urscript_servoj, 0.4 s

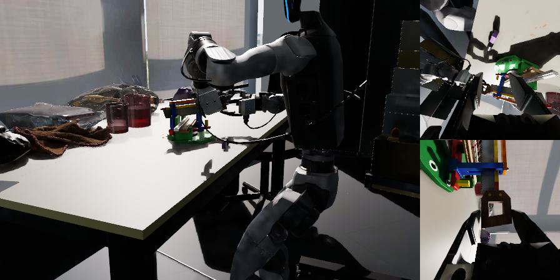R joints -16 -53 62 -37 -46 55 -19, 298 -102 99, 96 26 0, 0 -1 100, 52. L joints -59 70 -30 -19 95 -80 24, 234 95 107, 4 -59 -81, 79 51 -33, 42. Camera -254 1065 312, 44 -86 -26, -89 -46 0
servoj([-0.2724, -0.9265, 1.0906, -0.6421, -0.7951, 0.9576, -0.3290]) # right
rq_move(93) # right
servoj([-1.0338, 1.2209, -0.5312, -0.3246, 1.6595, -1.3984, 0.4251]) # left
rq_move(126) # left

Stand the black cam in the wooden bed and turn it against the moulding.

rq_move(218) # right
servoj([-1.4019, 1.0524, -0.8448, -0.4578, 1.5135, -1.6030, 0.1158]) # left
